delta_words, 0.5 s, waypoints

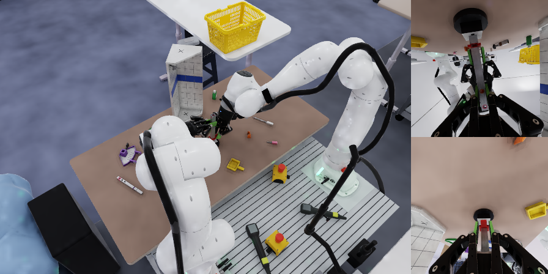R 53 1110 914, -30 94 -18, 51 -1 -86, 31. L 30 1011 900, 85 17 50, -51 1 86, 19. Camera 1171, 0 78 63, 100 0 0

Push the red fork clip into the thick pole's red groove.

R right 12 up 35 away 9 tipaway 0 open 1 L left 3 tipaway 0 open 19
